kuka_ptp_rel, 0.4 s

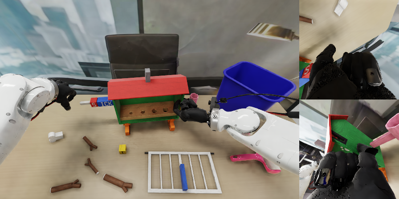R joints -44 -44 21 -70 -149 23 -33, 586 -140 159, 96 11 -25, 12 -99 0, 5, tips -12 -145 197, -11 -153 191, -21 -125 110, -6 -125 109, 8 -117 98. L joints 62 -57 -75 -85 76 -13 -52, 568 352 161, -3 -2 -100, 96 29 -4, 37, tips -20 119 207, -8 166 201, -19 123 108, -9 124 94, 8 116 92. Camera 166 -8 612, 69 1 -72, 1 -100 0

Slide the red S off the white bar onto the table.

R: GRIP(0.0)
L: PTP_REL {A1 -0.53, A2 -5.04, A3 -2.39, A4 -1.76, A5 -5.28, A6 -3.28, A7 1.23}
L: GRIP(39.8)
